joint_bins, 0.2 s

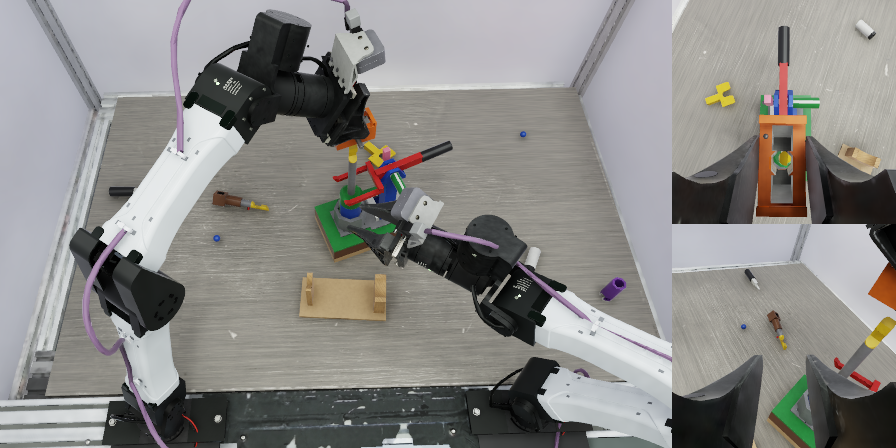R joints 49 53 35 20 -9 -15, 222 -25 290, 53 85 4, 81 -52 26, 32. L joints -35 107 124 -51 29 22, 362 -29 342, 32 -81 -49, -94 -34 -4, 32. Camera -182 16 959, 51 -1 -86, -3 -100 -1

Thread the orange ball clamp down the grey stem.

128 128 128 128 128 128 94 128 127 127 129 128 128 59
